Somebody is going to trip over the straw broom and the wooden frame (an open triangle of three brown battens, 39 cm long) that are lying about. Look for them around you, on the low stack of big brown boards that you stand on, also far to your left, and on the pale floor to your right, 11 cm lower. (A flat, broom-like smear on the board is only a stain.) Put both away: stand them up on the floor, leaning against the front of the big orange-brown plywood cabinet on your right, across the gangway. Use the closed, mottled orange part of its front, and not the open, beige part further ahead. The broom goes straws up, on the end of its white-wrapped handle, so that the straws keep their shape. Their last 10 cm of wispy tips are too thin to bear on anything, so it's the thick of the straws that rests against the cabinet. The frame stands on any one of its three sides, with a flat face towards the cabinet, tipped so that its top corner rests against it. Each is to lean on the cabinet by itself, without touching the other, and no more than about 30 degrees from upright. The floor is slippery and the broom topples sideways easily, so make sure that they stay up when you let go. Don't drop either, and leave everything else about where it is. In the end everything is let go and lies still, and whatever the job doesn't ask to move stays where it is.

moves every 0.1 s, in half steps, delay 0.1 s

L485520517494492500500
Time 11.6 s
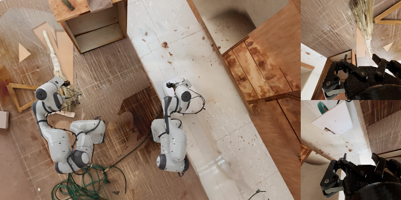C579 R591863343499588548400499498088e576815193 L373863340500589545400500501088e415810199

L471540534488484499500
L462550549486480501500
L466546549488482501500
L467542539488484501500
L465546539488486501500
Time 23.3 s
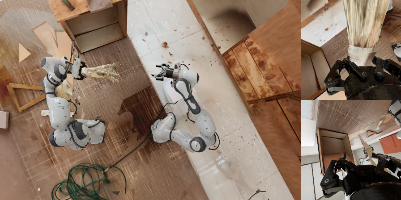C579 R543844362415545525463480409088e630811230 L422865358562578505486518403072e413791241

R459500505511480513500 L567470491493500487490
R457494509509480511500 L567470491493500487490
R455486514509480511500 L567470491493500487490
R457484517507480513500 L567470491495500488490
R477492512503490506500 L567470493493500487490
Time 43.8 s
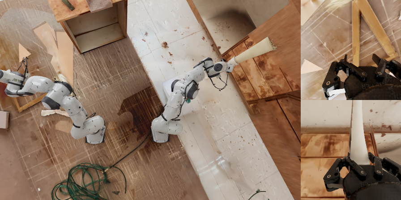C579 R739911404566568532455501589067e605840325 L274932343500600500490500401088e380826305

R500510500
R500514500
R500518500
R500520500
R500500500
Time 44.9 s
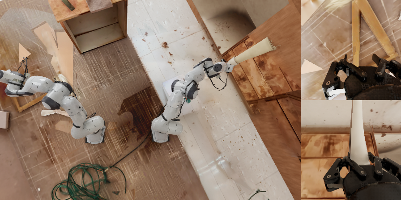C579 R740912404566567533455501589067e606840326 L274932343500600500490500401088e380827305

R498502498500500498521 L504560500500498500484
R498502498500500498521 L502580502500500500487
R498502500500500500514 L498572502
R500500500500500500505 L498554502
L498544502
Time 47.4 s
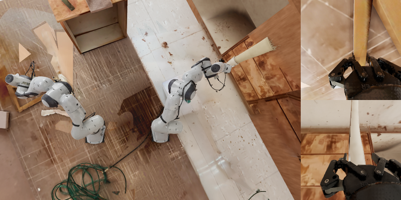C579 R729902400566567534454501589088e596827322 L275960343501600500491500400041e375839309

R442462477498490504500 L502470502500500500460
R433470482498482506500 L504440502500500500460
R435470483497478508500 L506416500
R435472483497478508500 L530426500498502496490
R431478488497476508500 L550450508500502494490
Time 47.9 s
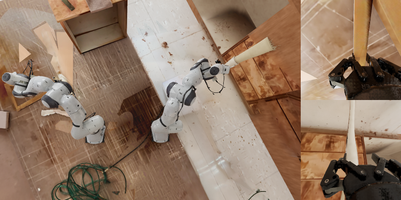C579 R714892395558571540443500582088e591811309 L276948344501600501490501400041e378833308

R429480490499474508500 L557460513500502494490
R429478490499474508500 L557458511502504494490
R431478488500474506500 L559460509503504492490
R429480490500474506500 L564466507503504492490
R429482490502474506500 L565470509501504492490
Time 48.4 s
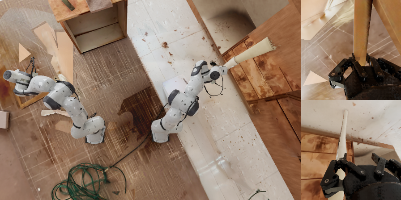C579 R696887393543575551426497567088e590798292 L291938348508600504487505401041e385822304

R431480488502472506500 L567470510501502492490
R429478490504472504500 L565470509501502492490
R428480492504474504500 L566472507503504490490
R429482490504474504500 L568474508503504490490
R429482488502474504500 L568474506503504490490
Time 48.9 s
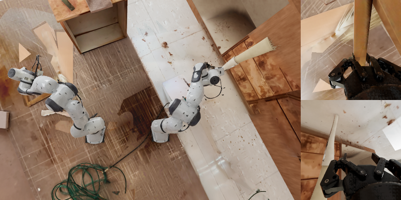C579 R678882390525576561412492547088e590792275 L308932352517598506484509402041e393813300

R429478488504476504500 L570474506503504490490
R429478488504476502500 L570476506501502488490
R429482488504474502500 L568476506501502488490
R429482486506474504500 L568476506501504488490
R429480486506476504500 L570476506503504488490
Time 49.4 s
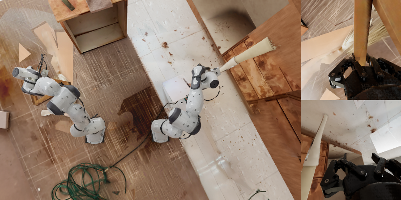C579 R660878388507574566404487525088e589789261 L326927354527596508482513402041e398806294

R429480486506476502500 L570476504501504488490
R429482488504476500500 L568478504501502488490
R429482486506476502500 L570478506501502488490
R429480484506476502500 L570478506503504488490
R431480482506476502500 L572476504503504488490
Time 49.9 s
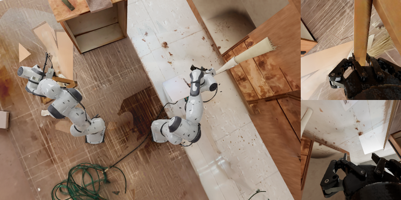C579 R641873385490571570402483503088e589789248 L344922357538592508480517404041e402802288

R431482484506476500500 L570476504501504488490
R431484484506476500500 L570478504501502486490
R429482482506476502500 L570478506501502486490
R431482480506476502500 L570478502503504486490
R433482482506476500500 L572476502503504486490
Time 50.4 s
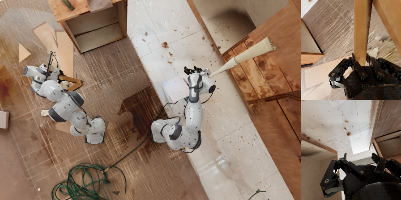C579 R623869381472567569404480480088e590791237 L362917358549587509479522405041e406798283

R433484482506478500500 L570476504501504486490
R431484480506478502500 L570478504501504486490
R432482478506476500500 L570478504501504486490
R432484478506476500500 L572478502501502486490
R434484479506478500500 L570476500501502486490
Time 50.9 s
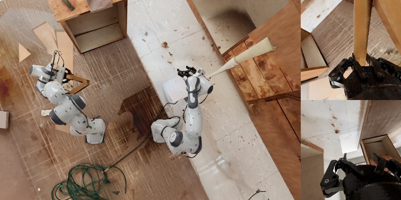C579 R605865377456562565411480459088e592794228 L380912360560579508478526406041e408796278

R434486479506478500500 L570476504501504486490
R432484476506476500500 L570476502499504486490
R432484476506476502500 L570478504499504486490
R434484477506478502500 L572476502501504486490
R436486477506478500500 L570476502501504486490
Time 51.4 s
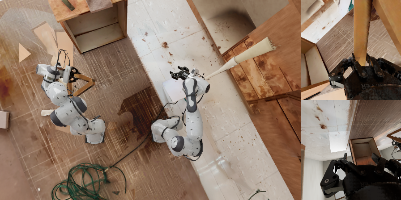C579 R587861371441558557422480440088e595796222 L398907361570571506477530407041e411794275

R434486475508476501500 L570476502501504486490
R434486475506476500500 L570476504499504484490
R436486473506478502500 L572478502499504484490
R436486473506478502500 L570476502499504486490
R434488473506478500500 L568476502501504486490
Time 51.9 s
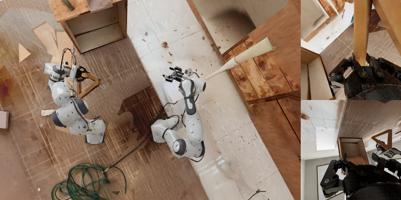C579 R570857365429554545438482424088e599799219 L417902362579561503478534409041e413794274

R436488471506476500500 L570474504501504486490
R436488471506476500500 L570476504499504486490
R438488469506476502500 L570476504499504486490
R439488467504476500500 L570474504499504486490
R439490463504476500500 L568476502499504486490
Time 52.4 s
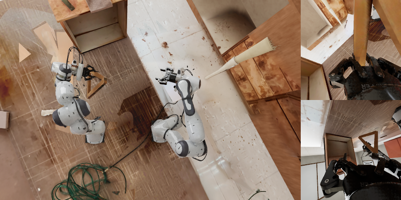C579 R552854357419550530457484411088e603801219 L435896364586551500478538410041e415793274

R441490463504476500500 L570474502499506486490
R464494477502484500500 L568476506499504486490
R485498491502492500500 L568476508499504486490
R496498496 L568476508499506488490
R494500496 L570476506499506488490
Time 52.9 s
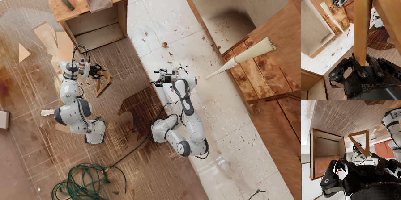C579 R542852351415549519470486406088e606801220 L453891365592540496479541411041e418793275

L567474510499506488490
L566476507499504486490
L565476509499506486490
L567476510499506488490
L567476512499506488490
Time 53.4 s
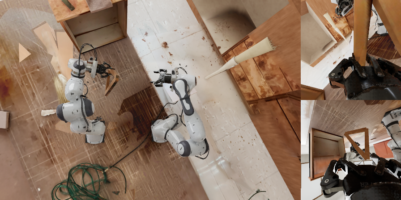C579 R542852351415549519471486405088e606801220 L470886368595530491479543412041e421794278

L567474514499506488490
L565474511497506488490
L565474511499506488490
L567474514499506488490
L567474514499506490490
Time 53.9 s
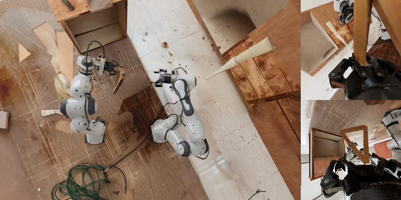C579 R542852351415549519471486405088e606801220 L488880371597520486479546414041e424796284

L565474515499506490490
L565472515499506490490
L563474517497506490490
L565476519497506490490
L565474519499506490490
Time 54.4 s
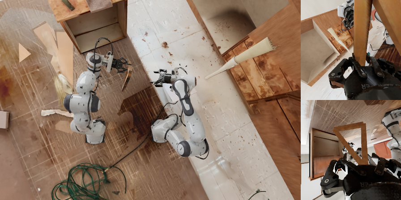C579 R542852351415549519471486405088e606801219 L505875375598511481478548415041e429800290

L565474519499506492490
L563472519499508492490
L562474523498508494490
L558476523498506494490
L553476520498504494490
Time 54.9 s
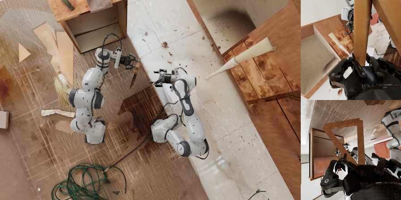C579 R542852351415549519471486405088e606801219 L522869381597504475476550417041e433804297

L539480513498504496490
L529486512
L523488512498502498490
L523486510
L522488506498504498490
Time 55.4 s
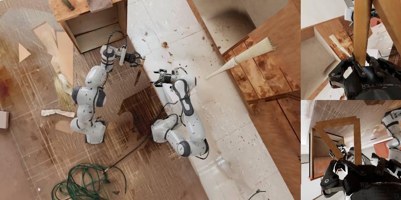C579 R542852351415549519471486405088e606801219 L531866384596501473476551417041e436808302

L516490505
L512490505
L510492503
L514490503498502498490
L516490505
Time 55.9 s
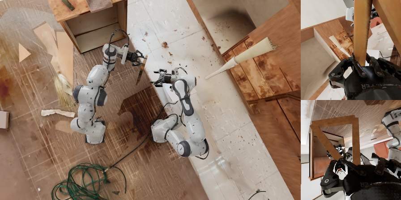C579 R542852351415549519471486405088e606801219 L534865386596501471475551418041e438810304

L510492505
L502492500
L500494498
L500494496
L500494496
L500494496
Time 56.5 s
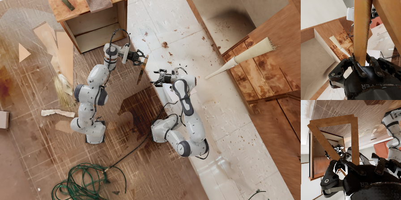C579 R542852351415549519471486405088e606801219 L536865387596500471475551418041e438811305

L500496498
hold
hold
hold
R475514508498500500484
R451530514498498500484
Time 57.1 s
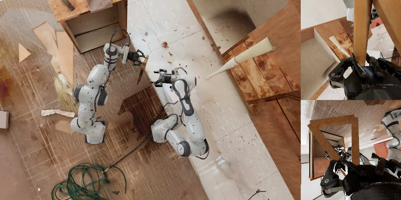C579 R541853351415549519471486405086e606801220 L536864386596500471475551417041e438811304

R434540523500498500488
R442534523
R455522516
R463518511
R469518510
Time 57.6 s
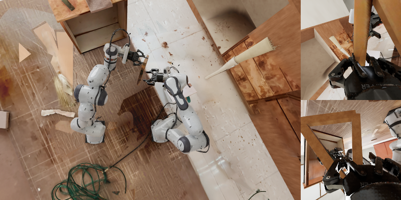C579 R528861354415550518472486405073e606797229 L536864386596500471475551417041e438811304

R477514508
R481510507
R483508507
R483508507
R483508507
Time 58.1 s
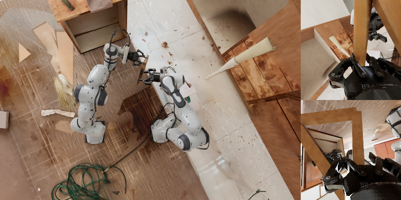C579 R523864355415550518472486405073e605796233 L536864386596500471475551417041e438811304

R485506507
R490504505
R492504505
R490504505
R492504505
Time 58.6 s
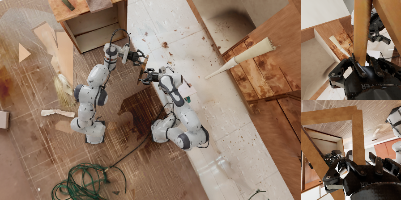C579 R520865356415550518472486405073e605795235 L536864387596500471475551417041e438811304

R496502506
R500498504
hold
hold
hold
R498500502500500502460
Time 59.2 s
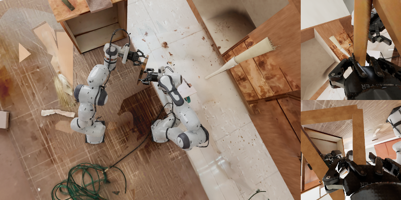C579 R520866356415550518471486405073e604794236 L536864387596500471475551417041e438811304

R498500502500500502460
R500500500500500500460
R500500500498500500460
R500500500498500500460
R500500498500500500460
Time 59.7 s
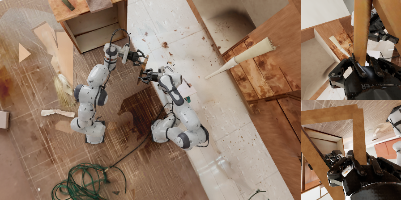C579 R520865357415549518471485405042e604794236 L536864386596500471475550417041e438811304

R500500498500500500460
R500500498500500500460
hold
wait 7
L500500500500500500525
L500500500500500500525
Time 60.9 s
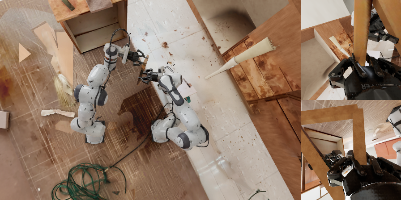C579 R520866356415549518471485405042e604794236 L536864386596500471475550417041e438811304

L500500500500500500525
L500500500500500500518
R502494506 L498504498500500500509
R500494506 L500504498
hold
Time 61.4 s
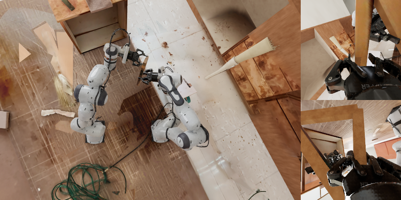C579 R520866356415549518471485405042e604795236 L536864387596499471475551417066e438811304

hold
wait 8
R530498502502502498490 L471500508
R560494505504506494490 L442500517
R582490503504508494490 L420500522
R555490492 L445500514
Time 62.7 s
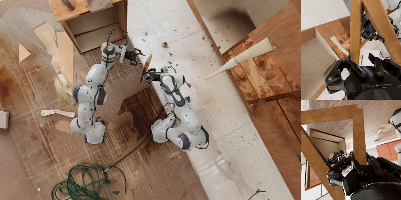C579 R527865358417551522468488406042e604795233 L528864389596499471476551417066e436811305

R548496500500506496490 L457500513
R557494511503510492490 L451500516
R575488512505514492490 L428500522
R572484508504512494490 L449500514
R568490508503512492490 L486500505
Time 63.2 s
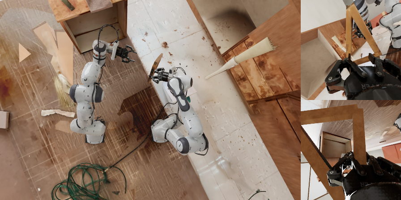C579 R543862361421553532459493409042e604798225 L513864394596499471476551417066e431812307

R567492512501512492490 L504500500
R569488512501514492490
R567488510502514494490 L494500503
R569488510503514492490
R569490510500514494490
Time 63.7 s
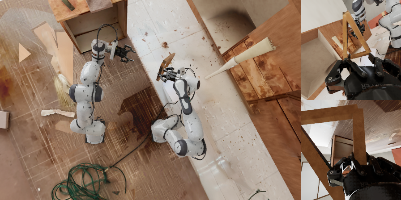C579 R561859365430557542447498415042e601799220 L512864394596499471475551418066e431812308

R569490512498514494490
R569492512500514494490
R569492512501514492490
R571492510499516492490
R569492510498516494490
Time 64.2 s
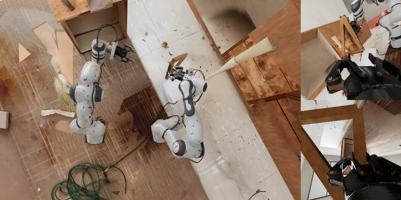C579 R580856368440560552436503423042e598799218 L512864394596499471475551418066e431812308

R571494510498516494490
R571496510498516494490
R571494510498516494490
R569494510498518494490
R572496508497518494490
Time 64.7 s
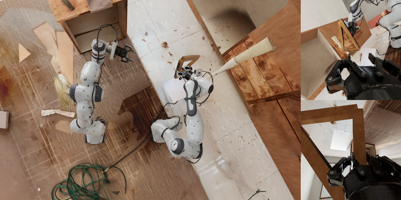C579 R598854371452563561425506434042e594798219 L512864394596499471475551418066e431812308

R572498508497518494490
R572496508496518496490
R572498508496518496490
R572498506496518496490
R574498506498518496490
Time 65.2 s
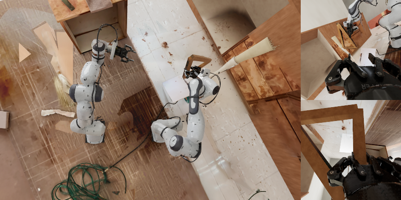C579 R617853373465566566415507448042e592796222 L512864394596499471475551418066e431812308

R574500504496518496490
R572502502496518496490
R572502502496520498490
R572504502496520498490
R574506500496518498490
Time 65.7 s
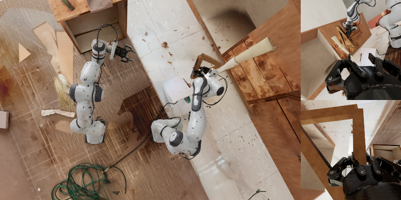C579 R636853375479568570407509463042e590793228 L512864394596499471475551418066e431812308

R574504502496520498490
R574506500496520498490
R572508500496520498490
R572508498496520498490
R573508496496520500490
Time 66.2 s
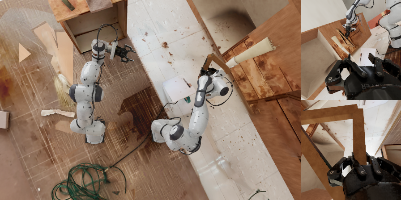C579 R655854375492571570402509480042e590791235 L512864394596499471475551418066e431812308

R573510496496520500490
R573514496496522500490
R573516496496522500490
R571516494496520500490
R573514494498520502490
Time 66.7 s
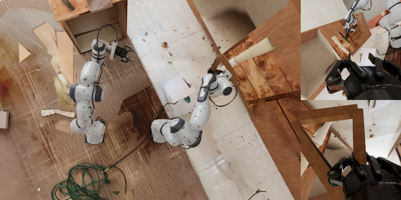C579 R673857374506573568400509499042e591790245 L512864394596499471475551418066e431812308

R571516494498522502490
R571520492498522500490
R569522492498522500490
R569524490498520502490
R569524490498520502490
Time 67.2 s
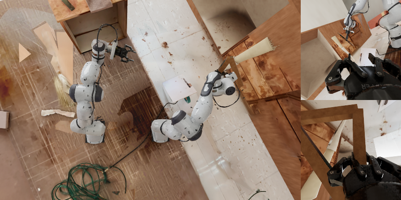C579 R691863372518574565402507519042e593789257 L512864394596499471475551418066e431812308

R569524490498522502490
R567528487498522502490
R567530485498520502490
R567530485500520502490
R565532485500520502490
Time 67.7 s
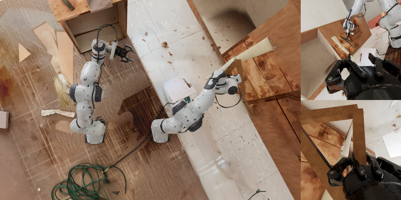C579 R708870370528576559407505538042e595792272 L512864394596499471475551418066e431812308

R565534485500520502490
R563536485500520502490
R564536483500520504490
R562538483500520504490
R560538483502520502490
